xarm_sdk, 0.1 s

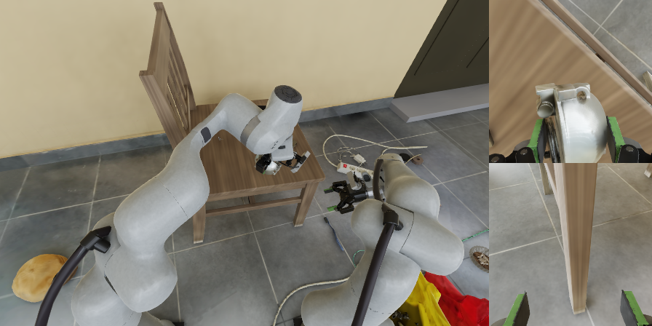R 470 -394 243, 7 87 -48, 100 -8 0, 87. L 458 -103 502, 20 3 -98, -79 60 -14, 60. Camera -103 10 1146, 66 -4 -75, -3 -100 2
right.set_servo_cartesian([470.1, -393.5, 243.0, -180.0, -61.0, 85.6])
right.set_gripper_position(849)
left.set_servo_cartesian([458.4, -103.1, 502.1, -171.7, 8.4, -126.1])
left.set_gripper_position(584)

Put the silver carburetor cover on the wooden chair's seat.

right.set_servo_cartesian([471.0, -394.2, 241.7, -179.7, -61.0, 85.4])
right.set_gripper_position(850)
left.set_servo_cartesian([499.6, -111.5, 513.4, -172.4, 7.5, -130.8])
left.set_gripper_position(189)
